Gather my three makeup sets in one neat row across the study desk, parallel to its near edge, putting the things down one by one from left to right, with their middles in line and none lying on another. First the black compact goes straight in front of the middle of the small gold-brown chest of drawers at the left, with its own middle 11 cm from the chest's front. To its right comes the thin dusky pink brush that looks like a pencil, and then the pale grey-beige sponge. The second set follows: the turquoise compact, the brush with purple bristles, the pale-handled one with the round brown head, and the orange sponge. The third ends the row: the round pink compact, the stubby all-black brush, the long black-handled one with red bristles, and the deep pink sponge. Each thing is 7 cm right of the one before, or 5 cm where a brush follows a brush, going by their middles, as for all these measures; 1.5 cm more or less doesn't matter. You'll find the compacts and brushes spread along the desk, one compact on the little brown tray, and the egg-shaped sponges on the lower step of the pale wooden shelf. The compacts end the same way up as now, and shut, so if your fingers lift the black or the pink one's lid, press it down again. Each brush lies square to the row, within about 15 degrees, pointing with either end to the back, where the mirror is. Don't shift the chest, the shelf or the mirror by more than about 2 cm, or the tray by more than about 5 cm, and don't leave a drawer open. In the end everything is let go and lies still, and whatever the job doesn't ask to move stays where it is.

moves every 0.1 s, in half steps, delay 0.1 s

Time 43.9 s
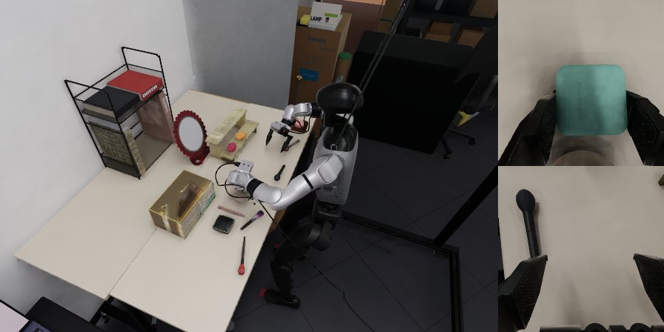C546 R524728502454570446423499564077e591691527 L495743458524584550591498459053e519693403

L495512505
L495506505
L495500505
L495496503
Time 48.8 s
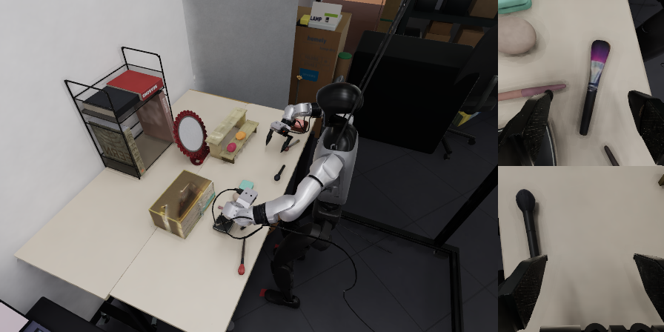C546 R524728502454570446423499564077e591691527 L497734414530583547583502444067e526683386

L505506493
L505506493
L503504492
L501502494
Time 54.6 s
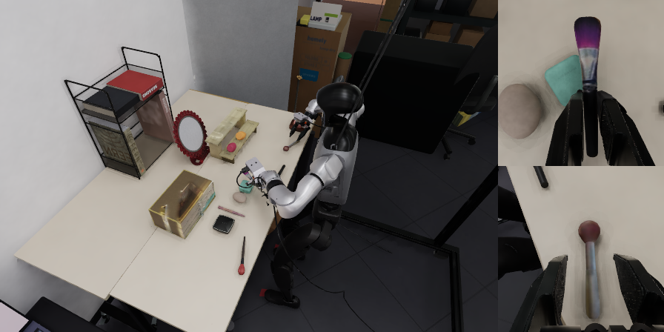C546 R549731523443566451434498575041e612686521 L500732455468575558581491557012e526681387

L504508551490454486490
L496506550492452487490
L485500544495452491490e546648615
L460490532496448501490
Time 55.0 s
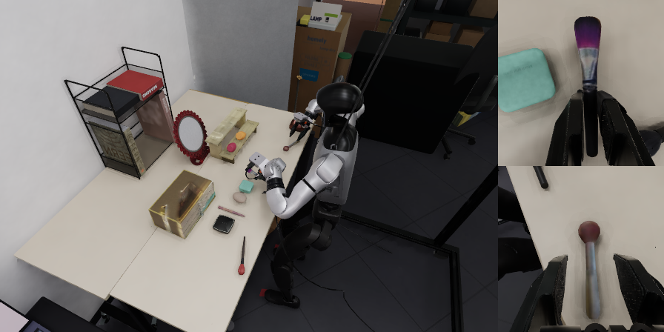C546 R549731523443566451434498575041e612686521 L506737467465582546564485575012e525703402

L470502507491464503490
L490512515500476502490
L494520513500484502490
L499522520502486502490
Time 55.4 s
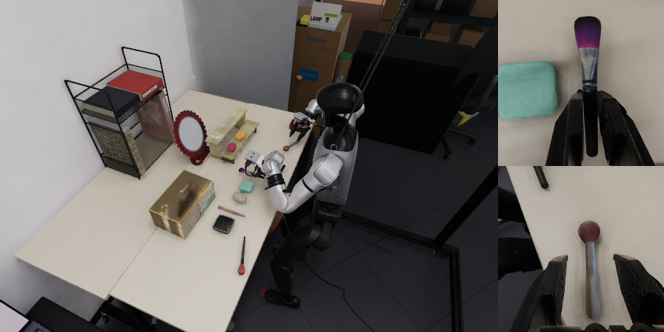C546 R549731523443566451434498575041e612686521 L502738469457584534546488588012e529711413

L501518518502490502490
L500508512504494503490
L501506508
L503508509
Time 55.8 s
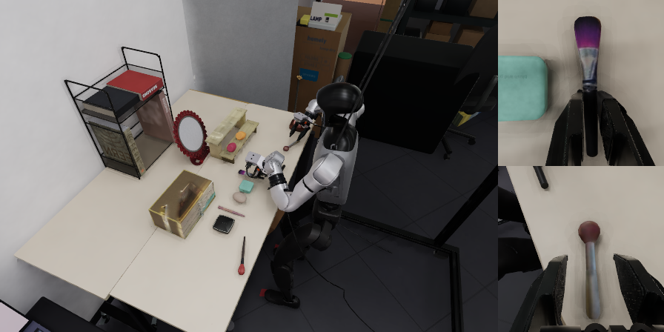C546 R549731523443566451434498575041e612686521 L501742470455584531540488591012e531713415

L503510509
L501510508
L503510509
L503506509
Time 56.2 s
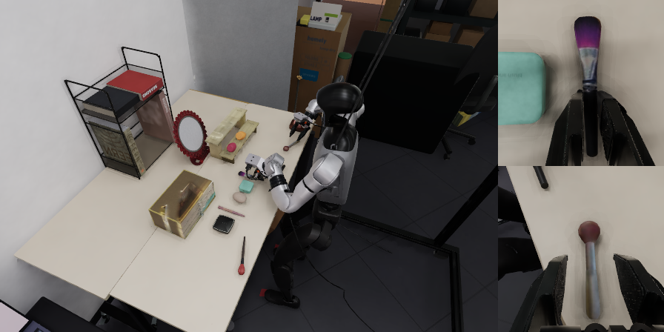C546 R549731523443566451434498575041e612686521 L501745470455584531540488591012e532714415

L503500509
L505500505
L505500505
L507500505
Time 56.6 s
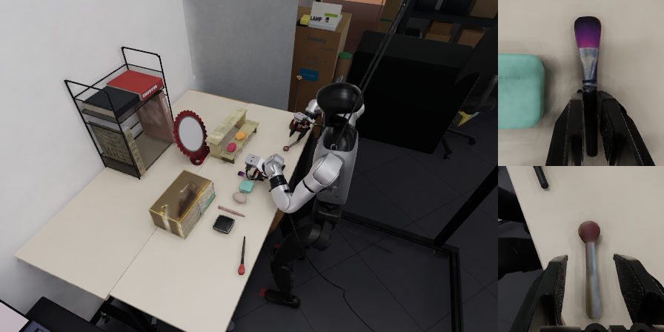C546 R549731523443566451434498575041e612686521 L501745471454583532540488591012e532714415

L507500505
L506500503
L506500503
L506500503
L504500503
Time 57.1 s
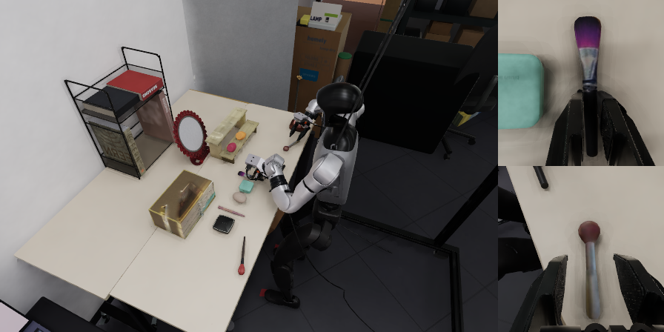C546 R549731523443566451434498575041e612686521 L501745471453583532540488591012e532714415

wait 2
L502500502500500500516
L502500502500500500516
L500500500498500500513
L497502495
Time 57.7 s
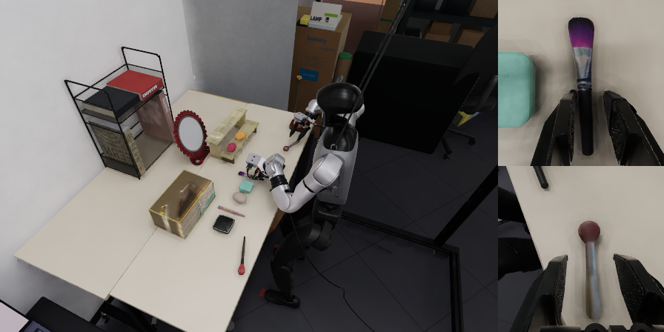C546 R549731523443566451434498575041e612686521 L502745472454582534541486590025e532714415

L497502495
L499502496
L499500496
R498512500 L499484494
R498522502500498500500 L501466492
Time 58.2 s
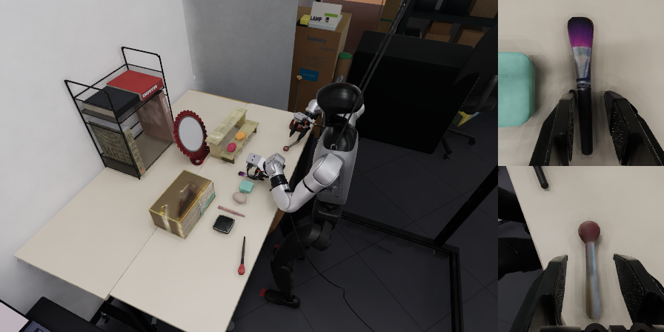C546 R549731523443566451434498575041e612686521 L502745472454583533541487590025e532714415

R498532500 L487448482501510506500
R500536498503496496500 L468434474504520511500
R501534496 L452442460503528517500
R501532496 L450452461506534515500
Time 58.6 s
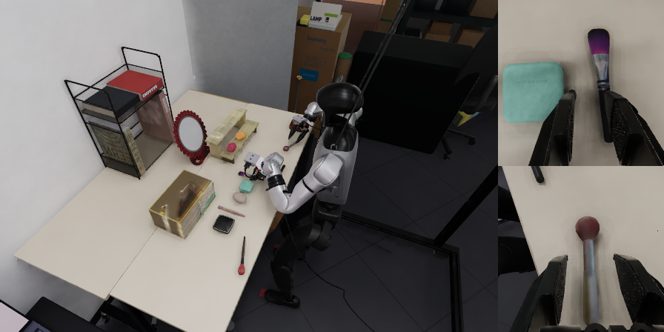C546 R548735523443565450433498574041e611689521 L499739466454583532546492588026e529711411

R501524496 L458464471506530513500
R499524496 L452466470506530515500
R499522496 L450470470508530515500
R499522496 L441472462505526519500
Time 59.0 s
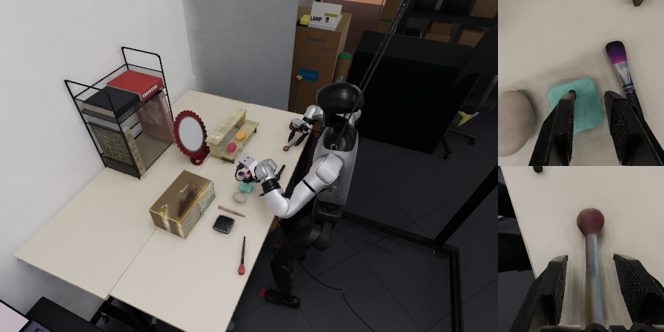C546 R548739523443566450433498574041e610692521 L492735459456580541563495577026e526704402

R500516498 L450476470506520515500e503480472
R500508498 L457480475504514513500e501486480
R500504498 L461480477504510511500
L465480480502506511500
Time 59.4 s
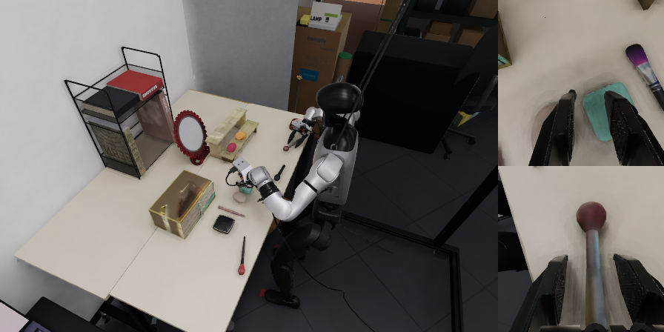C546 R548741522443566450433498574041e609693520 L485734454457577548573498569026e526700396

L470482485503504509500
L473482490505504507500
L473482490505504509500
L475482490505504509500
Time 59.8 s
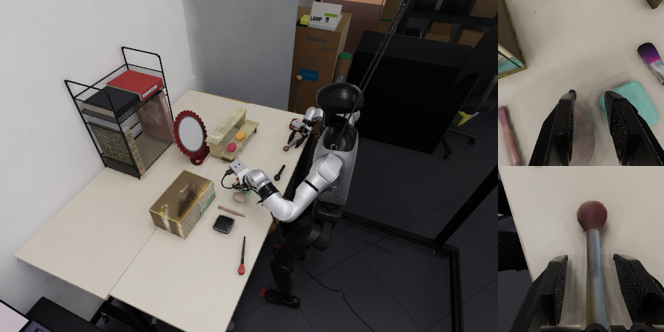C546 R548741522444566450433498574041e609693520 L482733451458576549575499566026e526698393

L477482492503504509500
L481484493503502507500
L484484497503500507500
L486480500503500507500
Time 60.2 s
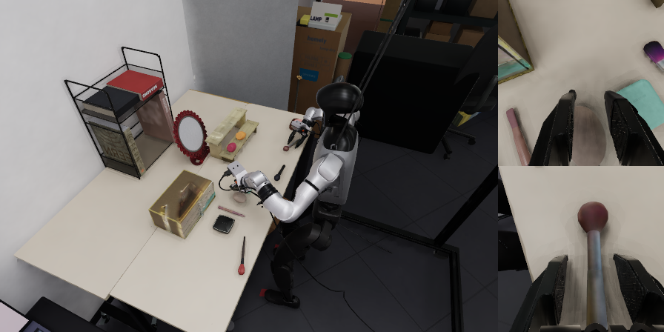C546 R548741522444566450432498574041e609693520 L480733449458576550577499564026e526696392

L488482500503500507500
L488484500503498505500
L488484502503498507500
L488484502503498507500
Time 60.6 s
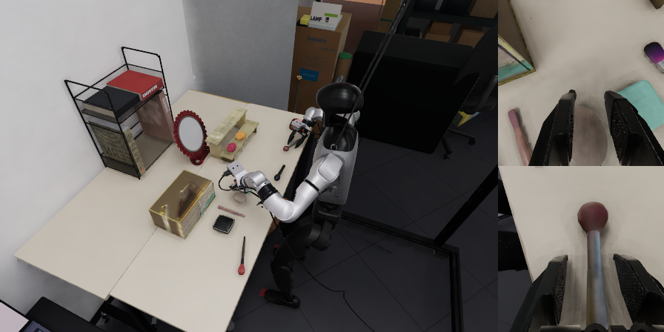C546 R548741522444566450432498574041e609693520 L480733449458575551577499564026e526696392

L489484502503500505500
L491486503
L496492501
L496498499
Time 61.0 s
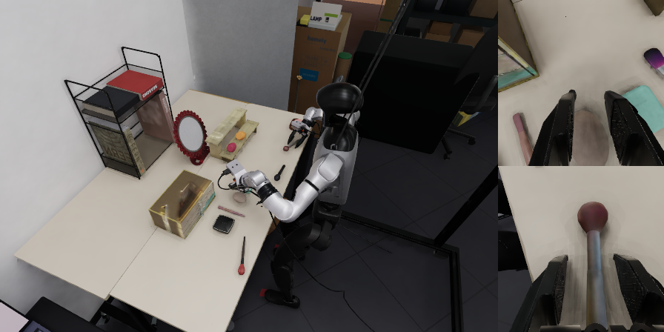C546 R548741522444566450432498574041e609693520 L479731449457574551577500564026e526696392

hold
hold
hold
hold
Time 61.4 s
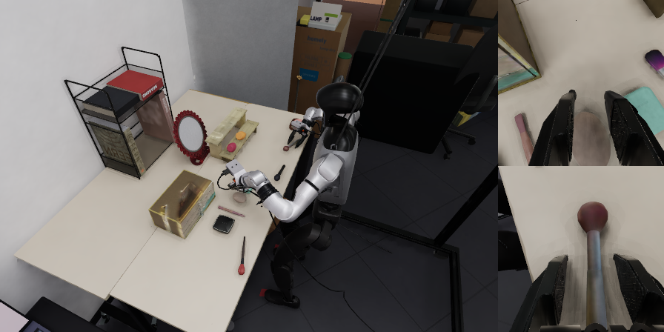C546 R548741522444566450432498574041e609693521 L478731449456574551576500565026e526696392

R500500500500498500460
R500500500500498500460
R500500500498500500475
R502502502498500500489
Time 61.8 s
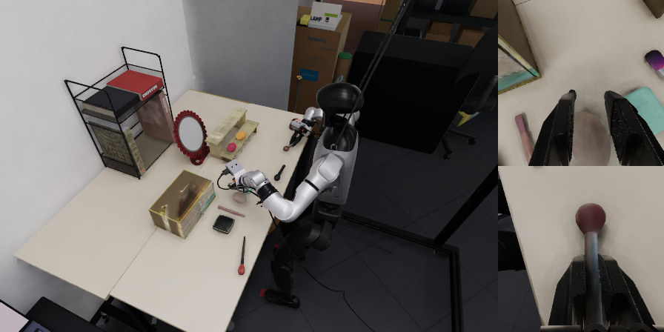C546 R548741522444566450432498573011e609693521 L478731449456574552576500565026e526696392

R502502500498500500490
R502502500500502500490
R500484498
R500466498
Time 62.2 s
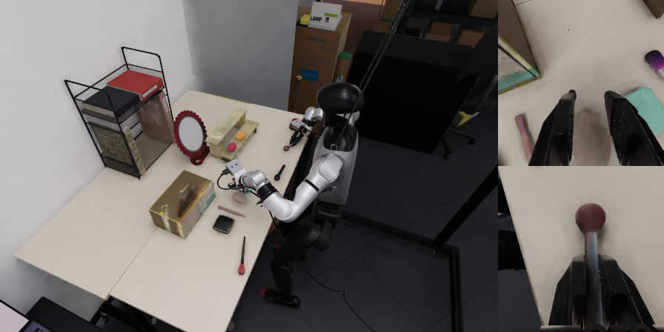C546 R548741523444566450432498573011e609693521 L478731449456574552576500565026e526696392

R484452487498508500490
R463448476499518504490
R446464459499532504490
R437474453499540504490
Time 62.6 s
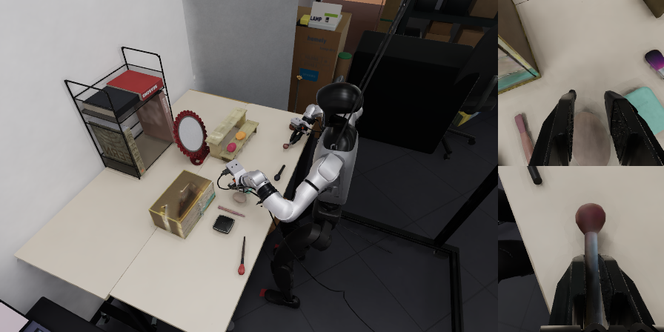C546 R546735520442567454438499578011e611689521 L478731449456574551576500564026e526696392

R433486449500544502490
R438492447500546500490
R440498444500546500490
R446504443498546498490
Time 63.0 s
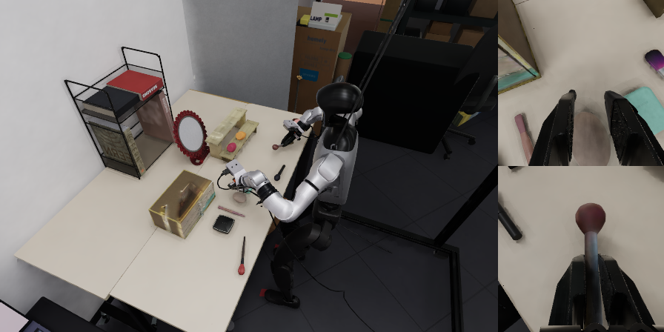C546 R533732513430566473462497592011e609692521 L478731449456574551576500564026e526696392

R451508441497544495490
R455512442499544494490
R455514442499544494490
R454514444501542494490
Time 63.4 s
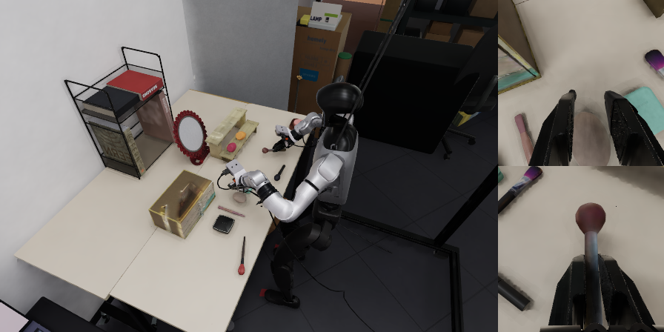C546 R522732504424565494491499600011e599706516 L478731449456574551576500564026e526696392

R454514444503542494490
R452516448503542494490
R450514447503542494490
R451512454505540497490
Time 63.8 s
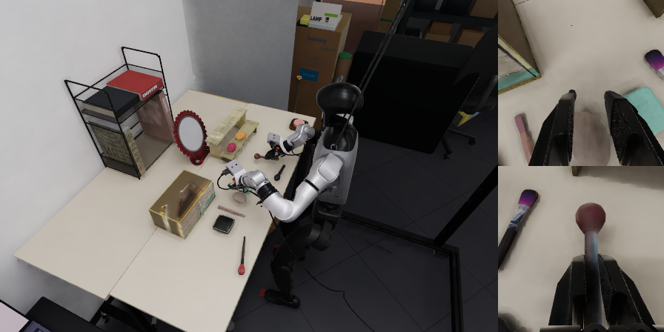C546 R513735495427567513518500598011e584718501 L478731449456574551576500564026e526696392

R464508470506530499490
R470506473506518501490
R470504473504512503490
R467502466501508504490
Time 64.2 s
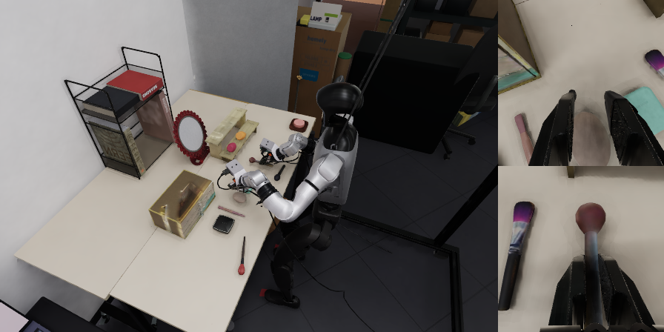C546 R508738491433568528536497593011e577721491 L478731449456574551576500564026e526696392

R473500469501506504490
R478496474
R483498479
R487500482
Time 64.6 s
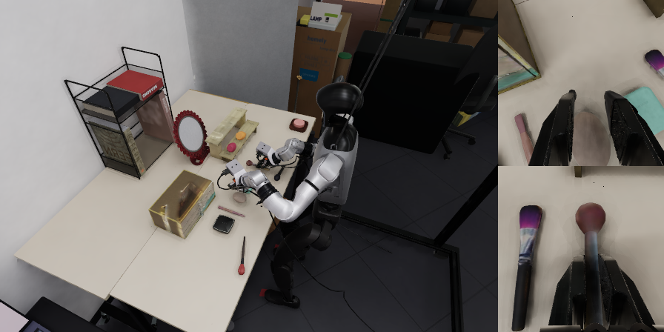C546 R505740488435568533541496591011e574720487 L478731449456574551576500564026e526696392

R489502482499496506490
R488504484501496506490
R490506484
R493504483
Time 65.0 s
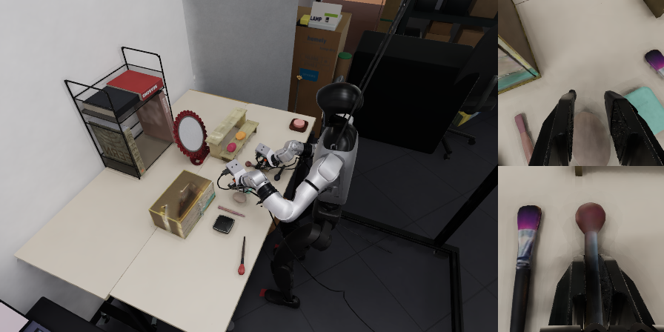C546 R504741488434567533542497591011e574720488 L478731449456574551576500564026e526696392

R497502483
R499502484
R499502484
R501502484
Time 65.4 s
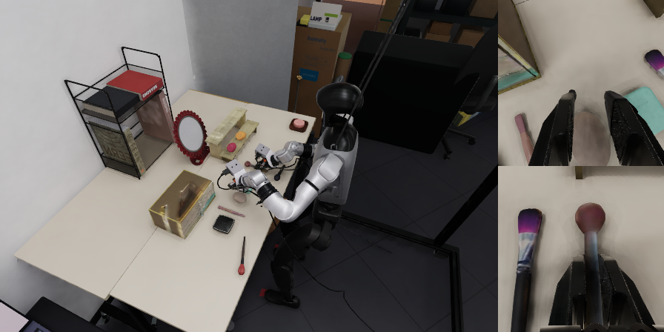C546 R503741488433566534543497590011e574720488 L478731449456574551576500564026e526696392

R501502484
R501502484
R501502484
R500502486
R500502488
R500502488
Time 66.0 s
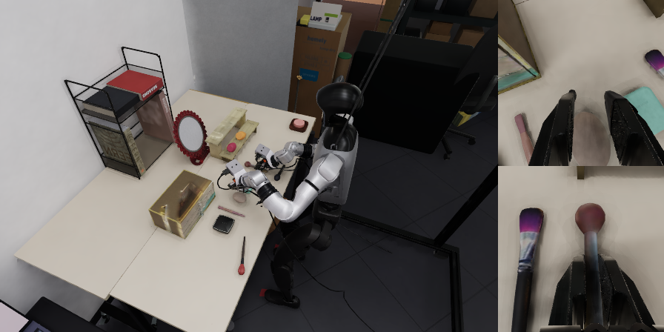C546 R503741488433566534542496591011e574720488 L478731449456574551576500564026e526696392

R500502490
R499502492
R499502494
R501502494
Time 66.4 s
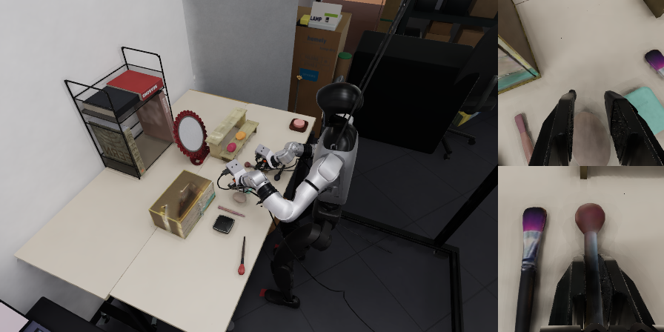C546 R503741487432566534541496591011e574720487 L478731449456574551576500564026e526696392

R501500496
R501500496
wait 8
R501502496498500500540
R501500496498500500540
R498494502500502502530
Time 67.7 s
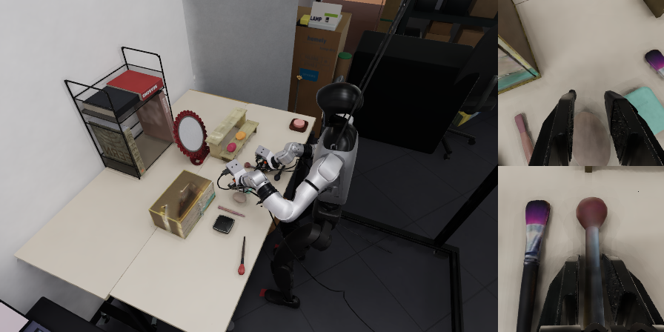C546 R503742485432567531539497592030e574720487 L478731449456574551576500564026e526696392

R498494510502504500510
R497494508
R497494508
R496494501
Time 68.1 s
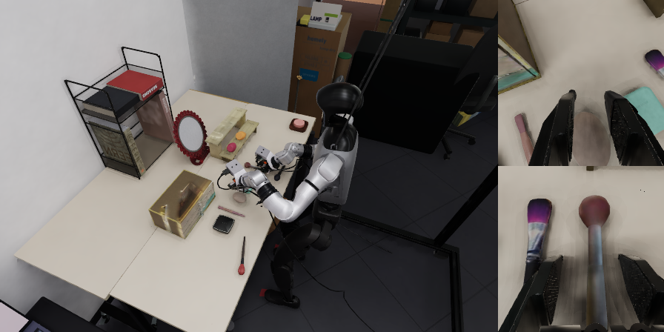C546 R504742486433567532540496592049e574720487 L478731449456574551576500564026e526696392

R498480500
R500466500
R490452513499504504500
R478448525501508506500
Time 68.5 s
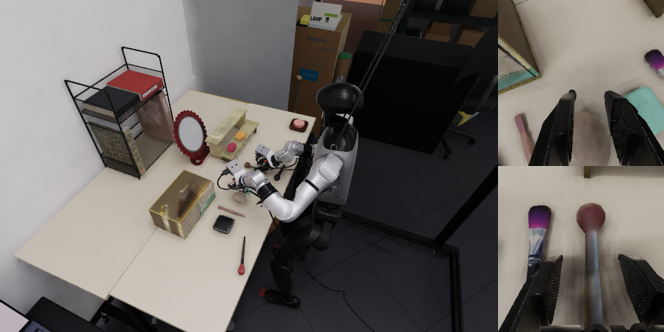C546 R503739486433567533541496591049e572720487 L478731449456574551576500564026e526696392

R468448547503516509500
R466452561504522511500
R468458570505524509500
R470460572505524509500
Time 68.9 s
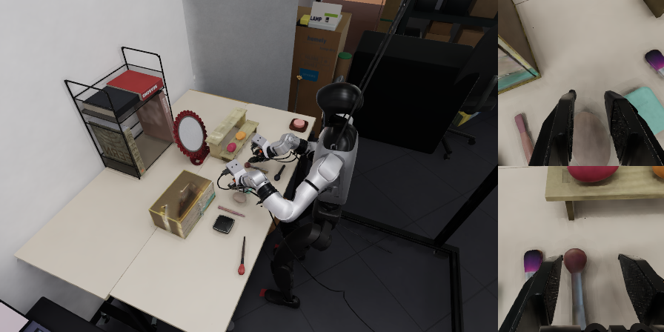C546 R498729494432562540549497587049e567717487 L478731449456574551576500564026e526696392

R481472556505520507500
R483472556505520507500e480488501
R482468562507520507500e477486502
R485470556507518507500
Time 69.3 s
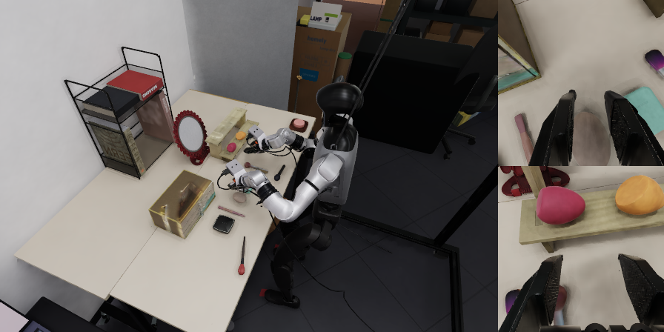C546 R494724504435558550559497580049e562715489 L478731449456574551576500564026e526696392

R492476551505516505500
R494478548505514505500
R493474545505512505500
R494480538505512505500
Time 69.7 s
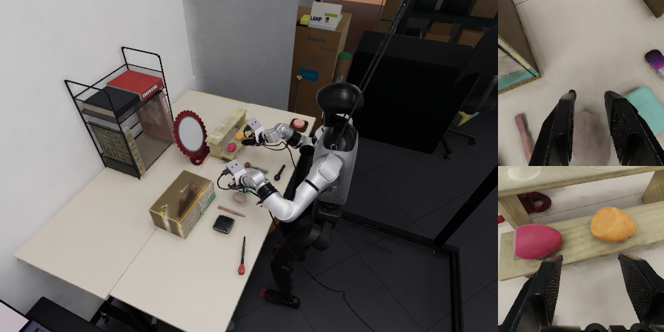C546 R493720513438555557566497575049e560713490 L478731449456574551576500564026e526696392

R496484528503508505500
R498488524504506503500
R500488522
R501490520
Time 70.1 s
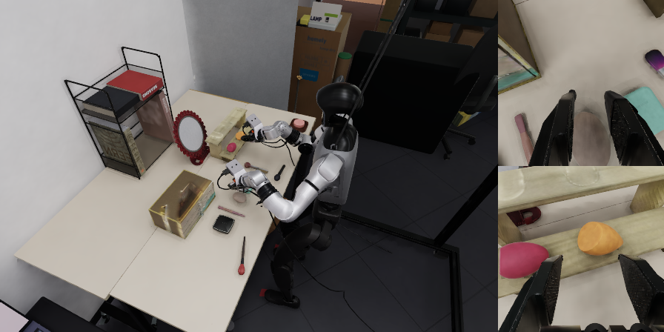C546 R493718517440553560570497572049e559712492 L478731449456574551576500564026e526696392

R499490518502502502500
R499490518
R499490516
R498490512
